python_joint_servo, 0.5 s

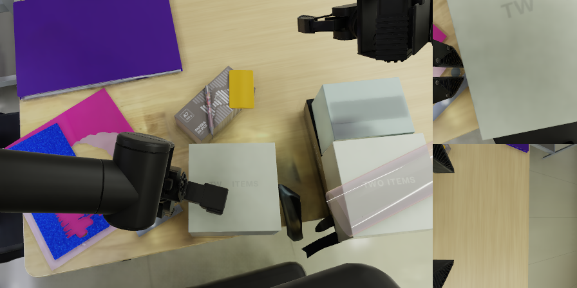R joints -76 -67 83 -103 -113 30 -43, 588 -308 252, 66 0 -75, 0 -100 1, 108. L joints -88 24 -125 -115 34 57 -28, 320 88 38, -1 1 -100, -90 43 2, 15. Camera 154 17 880, 32 -7 -94, -21 -98 0
right.servo_j([-1.332, -1.163, 1.446, -1.794, -1.966, 0.522, -0.757])
right.gripper.move(0.108)
left.servo_j([-1.534, 0.418, -2.186, -1.999, 0.597, 0.990, -0.481])
left.gripper.move(0.015)

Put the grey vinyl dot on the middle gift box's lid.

left.servo_j([-1.673, 0.468, -2.107, -2.098, 0.677, 1.029, -0.561])
left.gripper.move(0.008)
